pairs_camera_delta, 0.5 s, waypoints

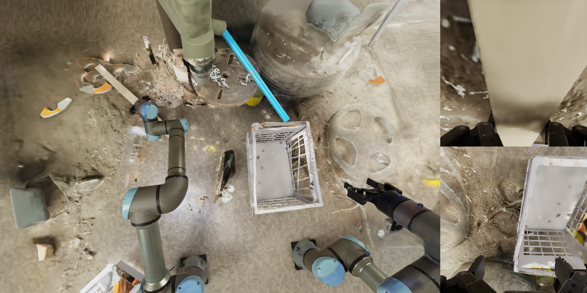R 504 134 694, -12 -30 95, -99 13 -9, 87. L -508 -266 1144, -56 -31 77, -67 72 -19, 50. Camera 1113, 6 -21 -98

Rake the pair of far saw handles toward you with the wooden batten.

L: position x=+18 y=+26 z=-7 rotation rx=+0.1 ry=-1.1 rz=-5.5 grip=-41
